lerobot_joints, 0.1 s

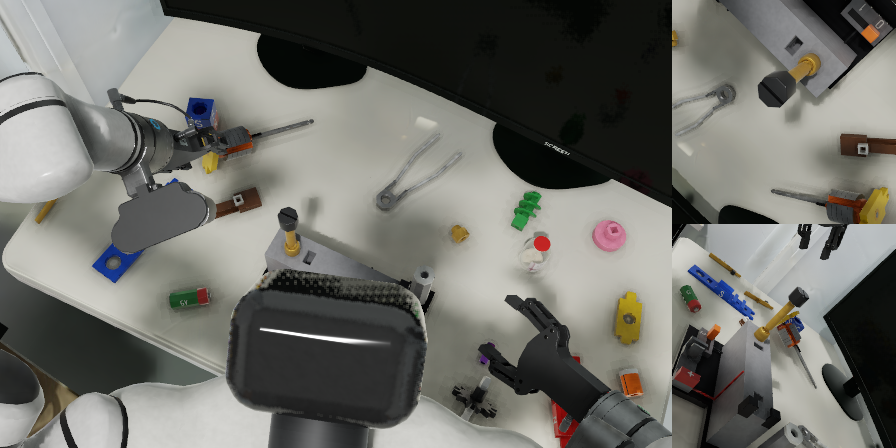R joints -46 121 -71 -115 -83 -86 44, 216 -182 192, 66 63 -41, 68 -28 68, 62. L joints -36 -76 97 125 121 97 -85, 373 198 239, 47 -14 -87, -36 87 -33, 42. Camera -44 -20 981, 42 5 -91, 13 -99 0
{"right_j1.pos": -45.9, "right_j2.pos": 120.9, "right_j3.pos": -70.6, "right_j4.pos": -114.9, "right_j5.pos": -83.5, "right_j6.pos": -86.1, "right_j7.pos": 44.2, "right_grip.pos": 100, "left_j1.pos": -35.8, "left_j2.pos": -75.9, "left_j3.pos": 97.3, "left_j4.pos": 124.5, "left_j5.pos": 120.9, "left_j6.pos": 96.9, "left_j7.pos": -84.8, "left_grip.pos": 68}

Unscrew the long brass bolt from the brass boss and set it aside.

{"right_j1.pos": -45.8, "right_j2.pos": 121.0, "right_j3.pos": -70.5, "right_j4.pos": -114.8, "right_j5.pos": -83.5, "right_j6.pos": -86.4, "right_j7.pos": 44.2, "right_grip.pos": 100, "left_j1.pos": -47.0, "left_j2.pos": -74.6, "left_j3.pos": 102.3, "left_j4.pos": 118.5, "left_j5.pos": 114.3, "left_j6.pos": 99.9, "left_j7.pos": -72.1, "left_grip.pos": 60}
